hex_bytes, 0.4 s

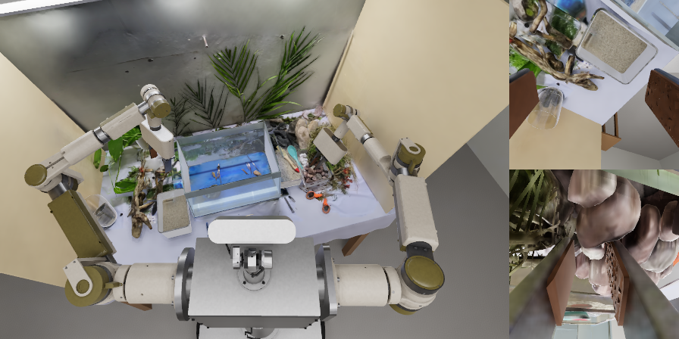R 247 1202 752, -43 87 -25, 50 0 -86, 23. L -365 928 605, -15 98 -16, 71 -1 -70, 80. Camera 1255, -2 85 52, 100 2 0

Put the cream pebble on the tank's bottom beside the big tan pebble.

8008007F880C7E77FED568008008008008008000D5
